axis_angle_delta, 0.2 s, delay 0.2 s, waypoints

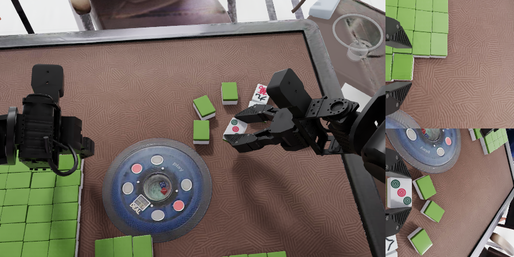R 534 -90 70, 37 60 -71, 85 -52 0, 49. L 508 268 61, 25 20 -95, 2 -98 -20, 56. Camera 161 28 752, 49 -3 -87, -7 -100 0

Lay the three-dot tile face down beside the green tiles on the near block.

right position: -0.2 0.1 1.1; rotation: 0.59 0.81 -0.06 9.9; gripper: 0.5
left position: -0.9 -2.0 1.8; rotation: 0.28 -0.62 -0.73 16.1; gripper: 6.8
